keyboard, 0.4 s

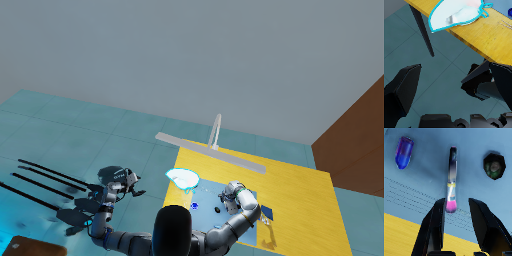R 206 1028 295, -1 100 2, -97 -1 -26, 28. L -262 946 350, 67 64 37, 50 -2 -87, 82. Camera 1079, 1 78 62, 100 -2 0

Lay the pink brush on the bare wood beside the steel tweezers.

R> a2 r1 w1 x1
